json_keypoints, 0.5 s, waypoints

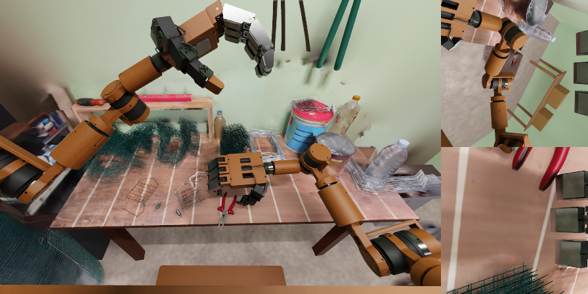R 460 -43 16, 10 -7 -99, -72 -70 -2, 55, tips -132 -50 134, -155 -111 126, -133 -141 130, -110 -167 117. L 457 -19 473, -63 -37 -69, 66 -72 -22, 91, tips -131 47 138, -183 151 124, -159 180 123, -130 203 111. Base. Head 0 43. Camera 84 2 627, 73 0 -68, 0 -100 0
{"right": {"points": [447.2, -34.1, 134.6, 486.6, -16.8, 16.4, 432.8, -69.0, 14.6], "thumb": [-131.8, -49.6, 134.3], "index": [-155.0, -110.6, 126.2], "middle": [-132.6, -141.0, 129.7], "ring": [-110.3, -167.5, 117.0]}, "left": {"points": [531.7, 25.2, 556.0, 493.3, -58.6, 461.3, 420.1, 21.1, 485.3], "thumb": [-131.4, 47.3, 138.2], "index": [-183.0, 150.8, 124.3], "middle": [-158.5, 180.2, 122.8], "ring": [-129.5, 202.8, 111.3]}, "base": [0.0, 0.0, 0.000], "head": [0.000, 0.751]}

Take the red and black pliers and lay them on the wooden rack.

{"right": {"points": [448.6, -34.7, 129.2, 473.3, -31.8, 10.6, 448.7, -55.6, 9.8], "thumb": [-134.5, -55.1, 128.8], "index": [-148.5, -103.6, 117.6], "middle": [-85.4, -97.9, 113.6], "ring": [-65.4, -123.6, 101.3]}, "left": {"points": [531.7, 25.3, 556.3, 492.8, -58.1, 461.7, 420.4, 21.0, 485.6], "thumb": [-131.1, 46.8, 138.6], "index": [-182.8, 150.7, 124.3], "middle": [-157.9, 179.6, 123.2], "ring": [-129.4, 202.6, 111.4]}, "base": [0.0, 0.0, -0.002], "head": [0.000, 0.747]}
